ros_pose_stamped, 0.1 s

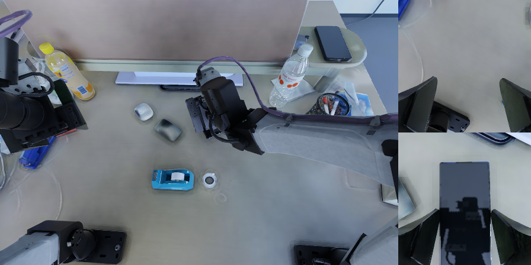R 377 18 61, 72 38 -58, 48 -88 1, 72. L 233 344 185, 44 26 -86, 50 -87 -1, 87. Camera 55 5 554, 46 6 -89, 6 -100 -3
right_pose: {position: {x: 0.3765, y: 0.0181, z: 0.0610}, orientation: {x: -0.862, y: -0.220, z: -0.443, w: 0.109}}
right_gripper: {position: 0.0717}
left_pose: {position: {x: 0.2326, y: 0.3442, z: 0.1847}, orientation: {x: -0.932, y: -0.247, z: -0.254, w: 0.072}}
left_gripper: {position: 0.0870}

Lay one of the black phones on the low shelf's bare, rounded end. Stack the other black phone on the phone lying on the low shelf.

right_pose: {position: {x: 0.3783, y: 0.0195, z: 0.0608}, orientation: {x: -0.860, y: -0.219, z: -0.447, w: 0.110}}
right_gripper: {position: 0.0596}
left_pose: {position: {x: 0.2328, y: 0.3442, z: 0.1850}, orientation: {x: -0.932, y: -0.247, z: -0.254, w: 0.072}}
